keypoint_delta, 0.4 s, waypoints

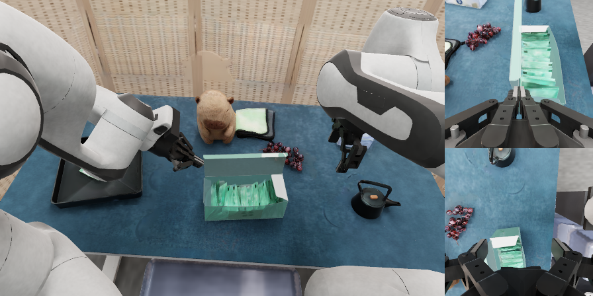R 283 523 447, -2 100 0, -5 0 -100, 85. L -50 660 525, 70 71 5, 7 0 -100, 1. Camera 832, 2 75 66, 100 -3 0

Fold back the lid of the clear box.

L497510533500500503501500494
